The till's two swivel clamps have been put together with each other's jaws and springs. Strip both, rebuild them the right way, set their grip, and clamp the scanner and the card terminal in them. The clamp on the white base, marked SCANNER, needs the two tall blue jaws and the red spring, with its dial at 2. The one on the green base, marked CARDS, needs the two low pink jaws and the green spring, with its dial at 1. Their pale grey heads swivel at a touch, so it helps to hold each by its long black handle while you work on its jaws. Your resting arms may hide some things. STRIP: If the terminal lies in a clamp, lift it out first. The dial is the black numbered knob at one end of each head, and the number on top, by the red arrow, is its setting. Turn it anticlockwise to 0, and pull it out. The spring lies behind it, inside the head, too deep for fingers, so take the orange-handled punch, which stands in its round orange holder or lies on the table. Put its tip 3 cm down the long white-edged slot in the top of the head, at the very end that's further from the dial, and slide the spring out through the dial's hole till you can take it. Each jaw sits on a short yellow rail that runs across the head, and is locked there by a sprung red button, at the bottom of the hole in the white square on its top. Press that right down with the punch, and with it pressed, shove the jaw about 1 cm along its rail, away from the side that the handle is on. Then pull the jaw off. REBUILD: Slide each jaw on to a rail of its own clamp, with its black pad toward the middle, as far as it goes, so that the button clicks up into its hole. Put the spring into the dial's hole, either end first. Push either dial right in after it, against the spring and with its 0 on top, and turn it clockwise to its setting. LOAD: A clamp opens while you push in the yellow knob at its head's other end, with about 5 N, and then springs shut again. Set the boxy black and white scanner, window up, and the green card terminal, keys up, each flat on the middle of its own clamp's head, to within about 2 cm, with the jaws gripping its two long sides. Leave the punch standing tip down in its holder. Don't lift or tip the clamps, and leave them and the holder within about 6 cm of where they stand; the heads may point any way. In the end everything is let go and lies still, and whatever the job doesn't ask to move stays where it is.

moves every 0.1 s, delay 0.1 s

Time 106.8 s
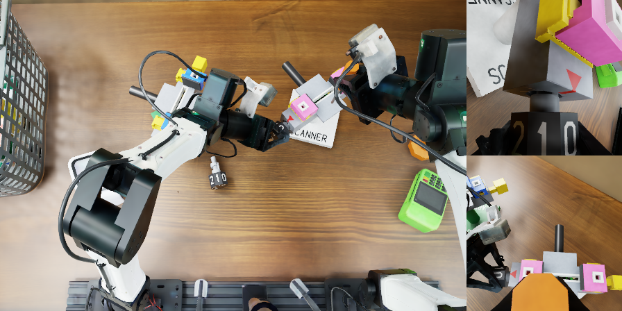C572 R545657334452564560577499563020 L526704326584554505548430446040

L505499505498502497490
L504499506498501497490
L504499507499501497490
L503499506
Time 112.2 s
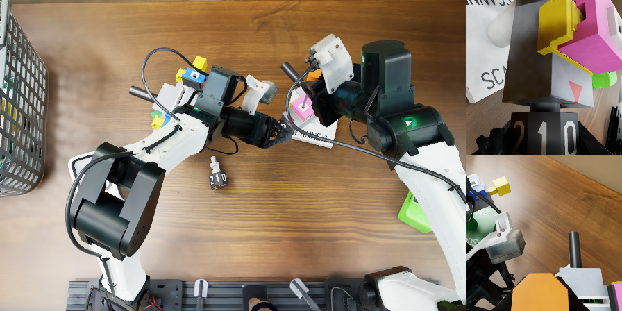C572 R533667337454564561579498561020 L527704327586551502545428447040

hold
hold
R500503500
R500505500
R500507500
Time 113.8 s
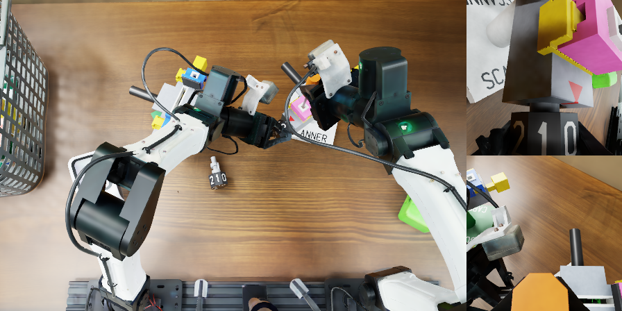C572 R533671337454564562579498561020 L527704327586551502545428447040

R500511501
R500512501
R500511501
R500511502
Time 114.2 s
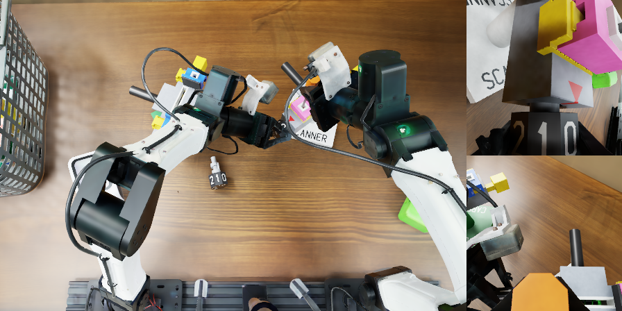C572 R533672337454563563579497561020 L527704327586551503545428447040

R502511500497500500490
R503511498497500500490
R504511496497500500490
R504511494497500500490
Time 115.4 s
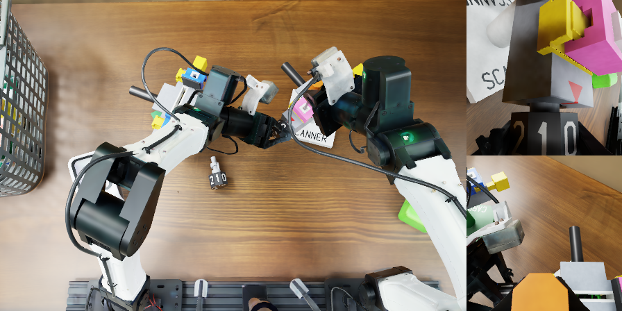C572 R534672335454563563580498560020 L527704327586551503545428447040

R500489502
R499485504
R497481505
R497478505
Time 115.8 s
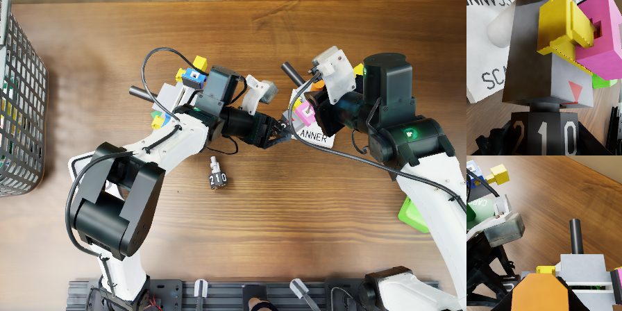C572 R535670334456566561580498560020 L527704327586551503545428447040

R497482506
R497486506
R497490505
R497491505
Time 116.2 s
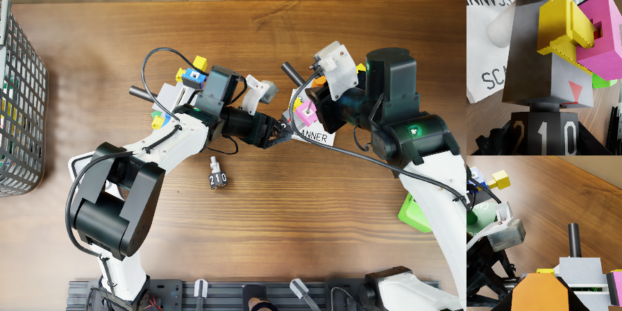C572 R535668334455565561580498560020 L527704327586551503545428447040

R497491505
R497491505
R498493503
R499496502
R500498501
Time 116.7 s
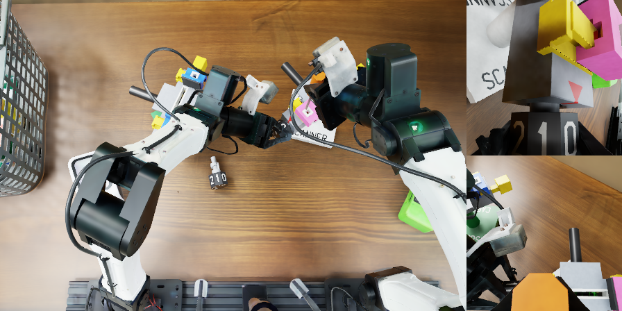C572 R534666335454564561579499561020 L527704327586551503545428447040

hold
hold
hold
R501491500
R501482500
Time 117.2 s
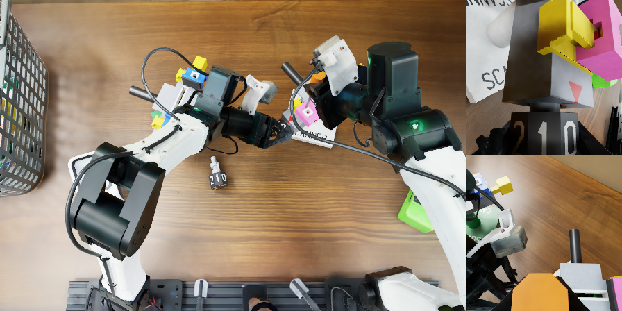C572 R534666335454565560579499561020 L527704327586551503545428447040

R511480512
R521485522
R518495519
R518501518
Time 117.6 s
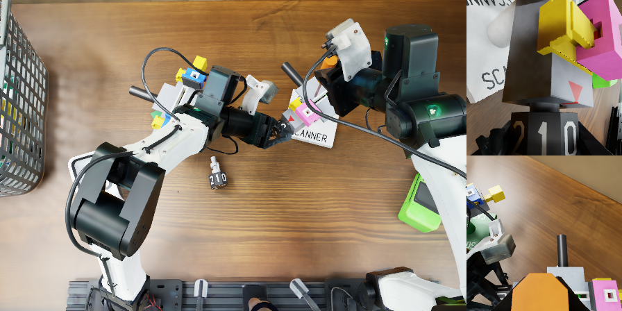C572 R541660341456565562581499559020 L527704327586551503545428447040

R520499520
R519498519
R519499519
R516498517
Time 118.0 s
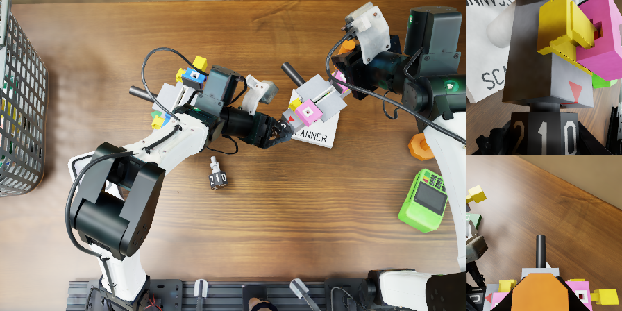C572 R548661347455565561581499559020 L527704327586551503545428447040

R517498519
R511499512
R508502509
R506503508
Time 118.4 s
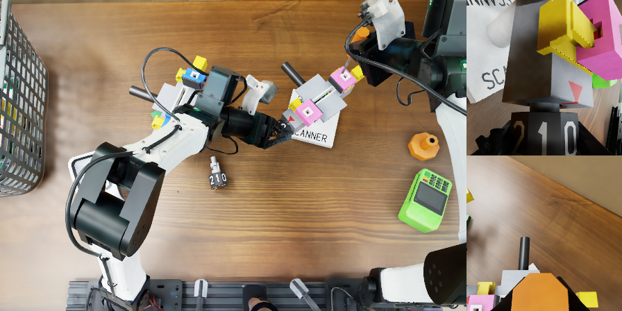C572 R553660353455565561580499560020 L527704327586551503545428447040

R506505508
R506506507
R504504505
R501504503
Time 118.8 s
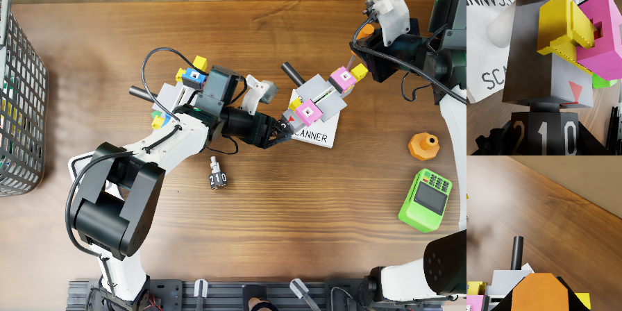C572 R556662355455565561580499560020 L527704327586551503545428447040

R499506502
R498509501
R499512500
R499514498
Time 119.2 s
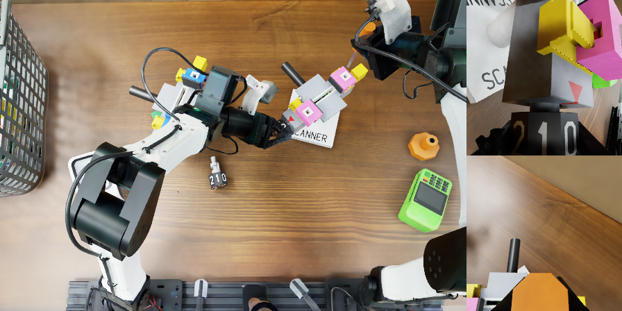C572 R556661356454563562579498561020 L527704327586551503545428447040

R499515497
R499513497
R499512497
R499512497
R499512497
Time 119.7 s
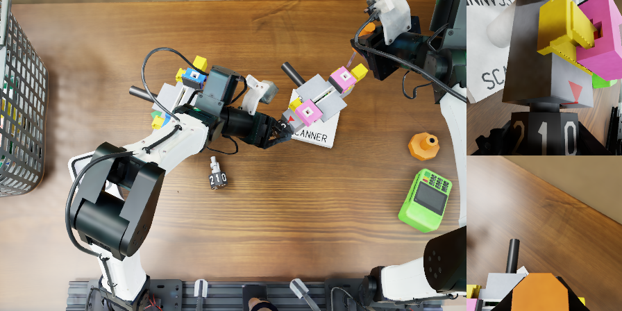C572 R556663356454564562579498561020 L527704327586551503545428447040

R499510497
R499505499
hold
hold
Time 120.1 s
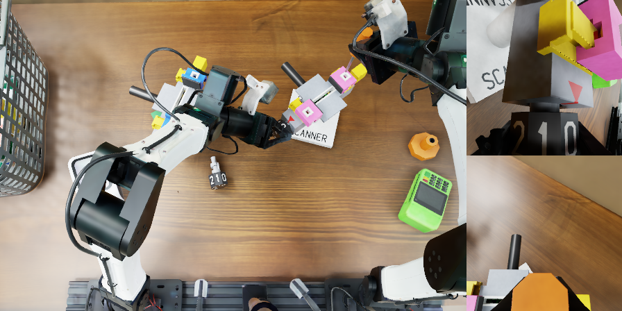C572 R556665356454565561579499561020 L527704327586551503545428447040

hold
R500503499
R501506499
R502508498500501500490
R502506498
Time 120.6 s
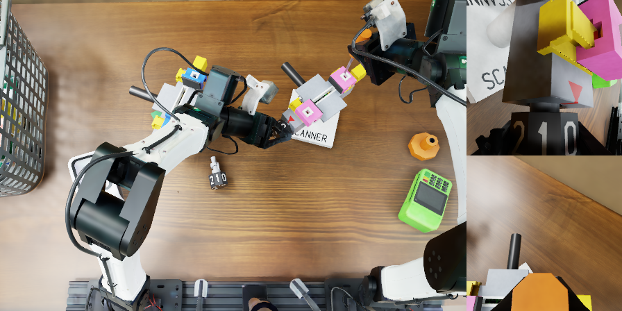C572 R556668356454565561579500561020 L527704327586551503545428447040

R502502497
R501497497
R501494498
R500494498
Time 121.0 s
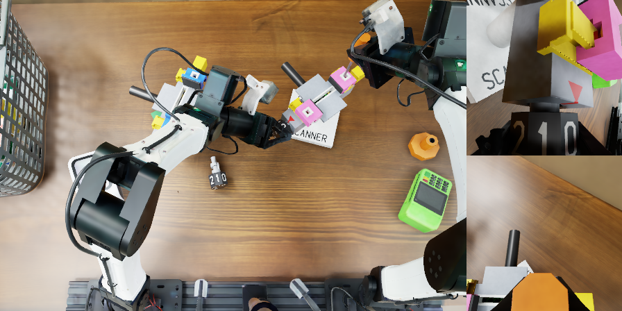C572 R556669355454565560579500561020 L527704327586551503545428447040

R500494498
R500494498
R500494498
R501494498
R501495499
R501497499
hold
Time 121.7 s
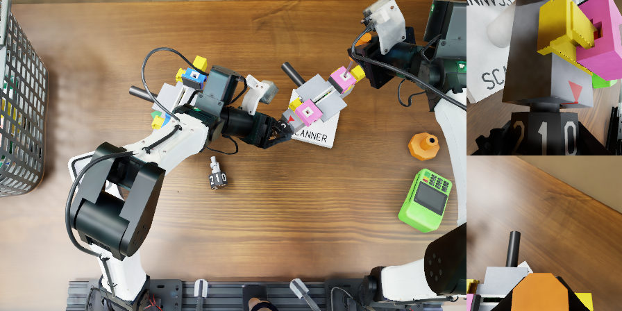C572 R556667355454564561579499561020 L527704327586551503545428447040

hold
hold
R501503500
R501505500
R500507500
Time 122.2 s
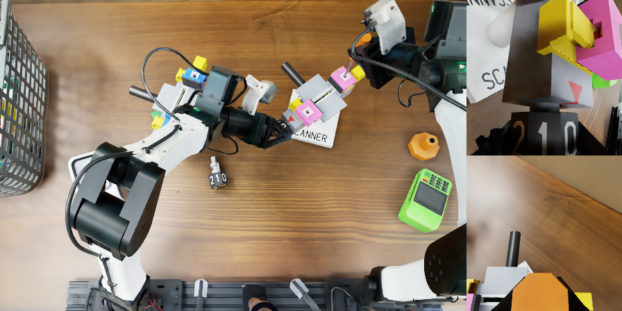C572 R556668355454564561579499561020 L527704327586551503545428447040

R500507500
R500507500
R500508500
R500505500
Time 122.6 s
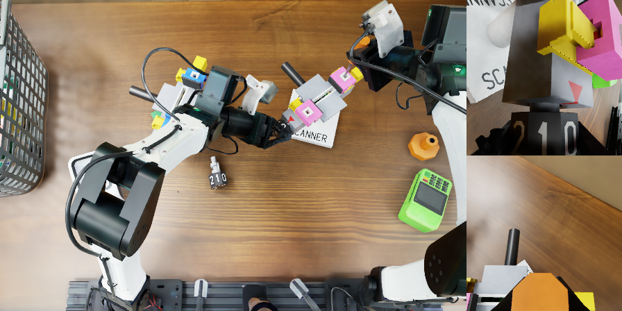C572 R556671355454564561579499561020 L527704327586551503545428447040

R500503500
hold
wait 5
R500505501
R500508501
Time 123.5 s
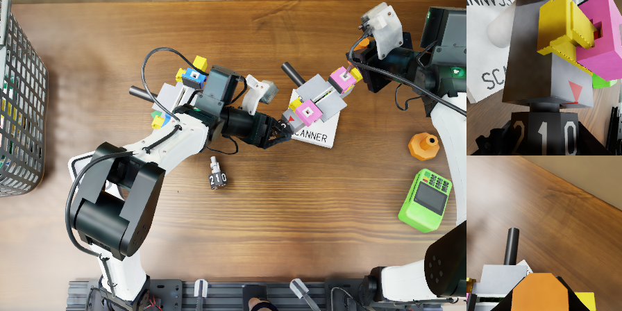C572 R557671355454564562579499561020 L527704327586551503545428447040

R501511501
R501512501
R500511501
R501511502
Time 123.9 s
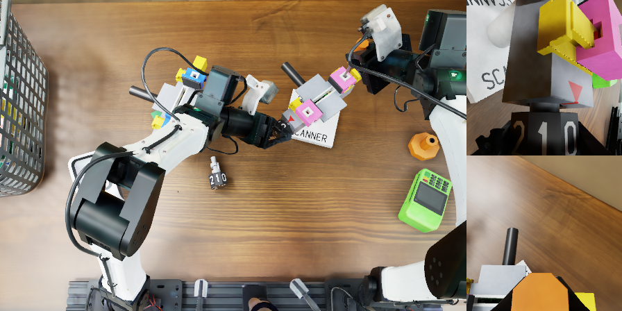C572 R557672355454563563580498561020 L527704327586551503545428447040

R502511500
R503511498497500500490
R505511496497500500490
R506511495497501500490
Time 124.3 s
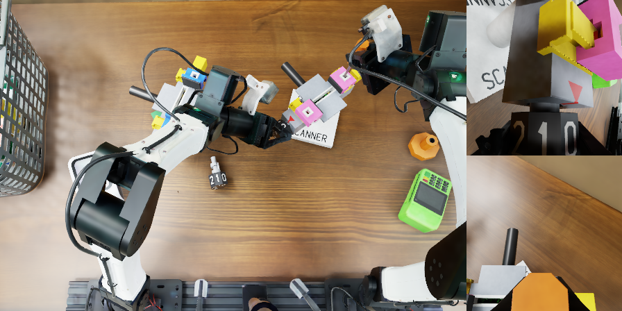C572 R557672355453562563579498561020 L527704327586551503545428447040

R507511493497501499490
R507511492497501499490
R506511494497500499490
R504511496496500499490
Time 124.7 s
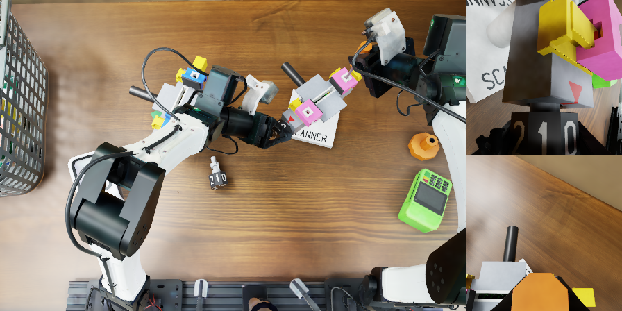C572 R558672353454562563580498560020 L527704327586551503545428447040

R502507499496500499490
R501502501496500499490
R501497502497500499490
R501493503
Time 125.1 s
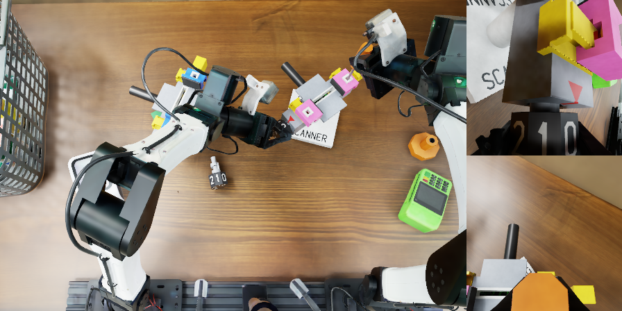C572 R559672352455564562580499560020 L527704327586551503545428447040

R499489504
R498485505
R498483506
R498483507
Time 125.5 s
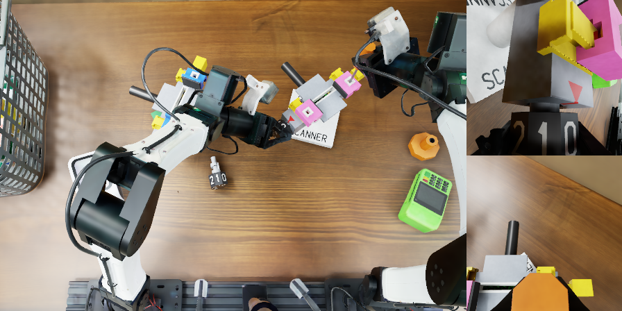C572 R559669352455565562581499559020 L527704327586551503545428447040

R497488507
R497493507
R498497506
R498497506
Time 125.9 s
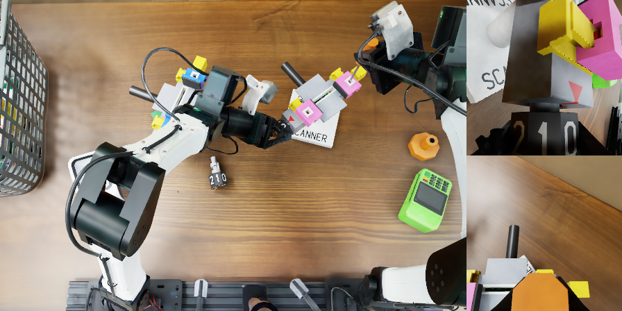C572 R559667352456564562581498559020 L527704327586551503545428447040

R498497506
R498498505
R498499502
R498499501
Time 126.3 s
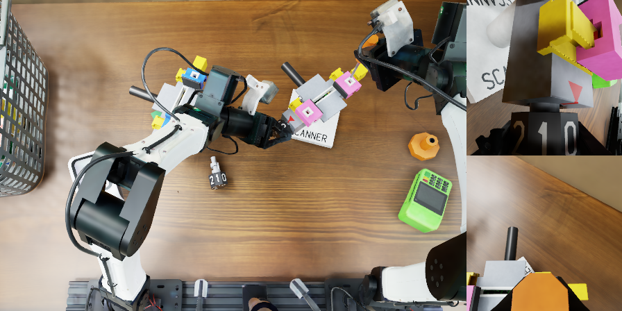C572 R559666353455565562580499559020 L527704327586551503545428447040

hold
R499490500
R499482499
R488482495503500497490
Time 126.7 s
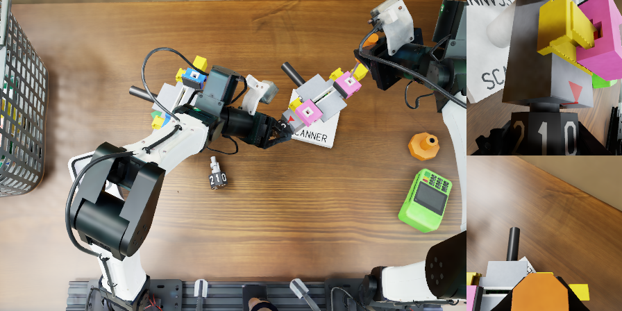C572 R559664353455565561580500560020 L527704327586551503545428447040

R478487490506500494490
R468495482507500491490
R470497477508502490490
R483500482505504492490
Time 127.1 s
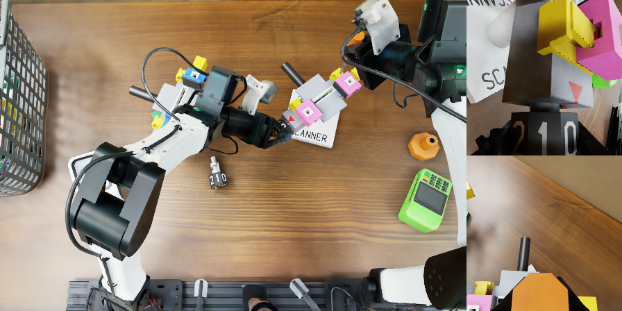C572 R548660350455563564577491563020 L527704327586551503545428447040

R494511488502506494490
R499520493502506494490
R500519493501505495490
R503517494500504497490
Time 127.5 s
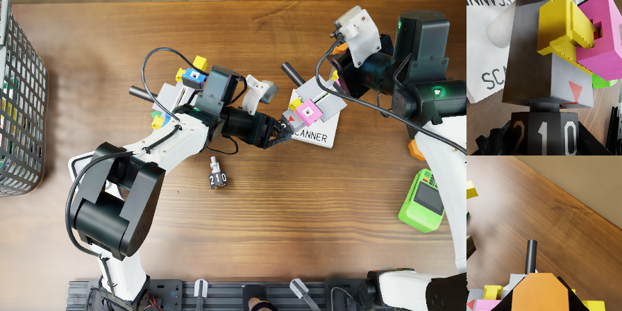C572 R544664348460564566578486561020 L527704327586551503545428447040

R507513496501503498490
R507514496501503498490
R506511496501503498490
R506510496
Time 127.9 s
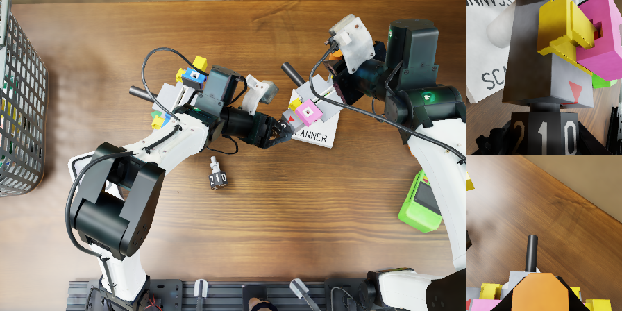C572 R545668348460564566578485561020 L527704327586551503545428447040

R507509497
R507511496
R507512496
R507512496
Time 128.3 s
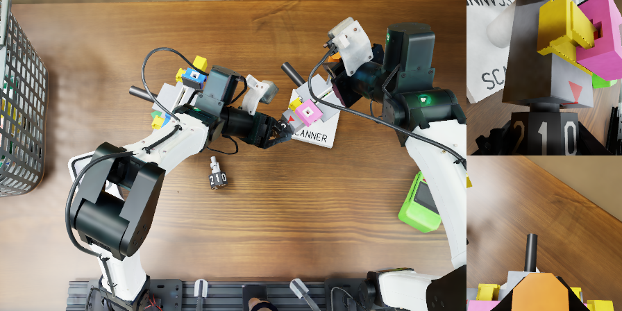C572 R545670349460563566578485561020 L527704327586551503545428447040

R507509496
R507506496
R507505496
R507504496
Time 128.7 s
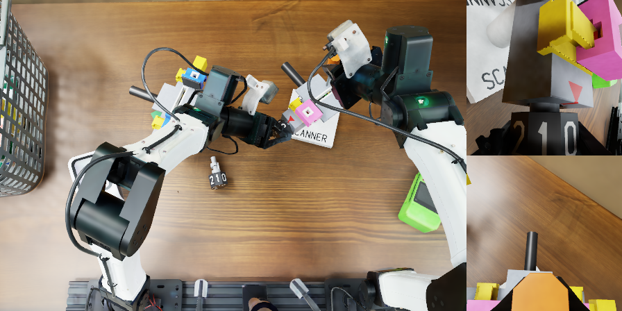C572 R545671349460563566578485561020 L527704327586551503545428447040

R507504496
R506504496
R505503497
R504499498
R503499499
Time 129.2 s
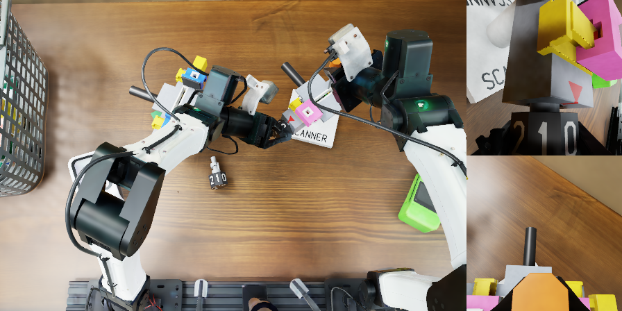C572 R546672348462564567579484560020 L527704327586551503545428447040

hold
hold
hold
hold
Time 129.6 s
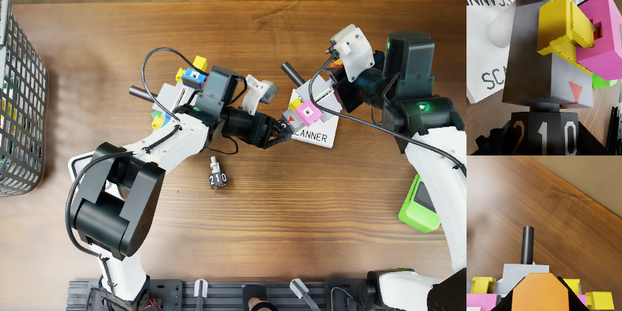C572 R547672348463564568579483559020 L527704327586551503545428447040

hold
R500502500
R500504500
R501506500
R501507500
R500505500
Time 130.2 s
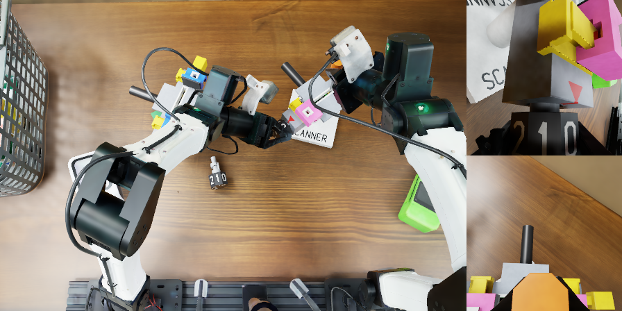C572 R547673348463563568579483559020 L527704327586551503545428447040

R499503499
hold
hold
hold
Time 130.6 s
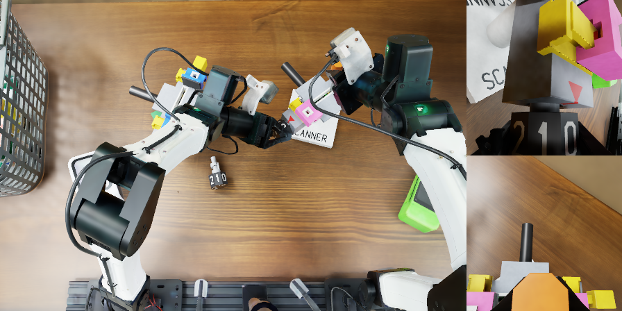C572 R547674348463564568579483559020 L527704327586551503545428447040

hold
R499503500
R500505501
R500508500
R500509501
R500510500
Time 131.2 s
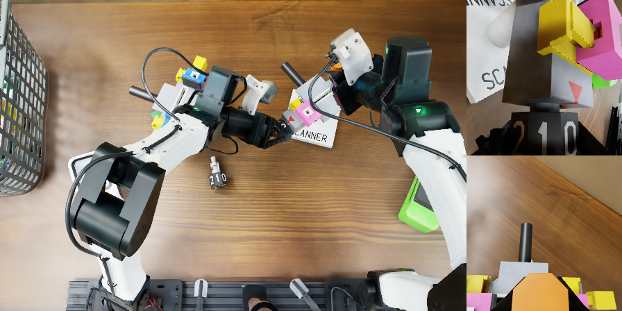C572 R547676348463563568579483559020 L527704327586551503545428447040

R500510501
R500509500
R500507500
R500505500
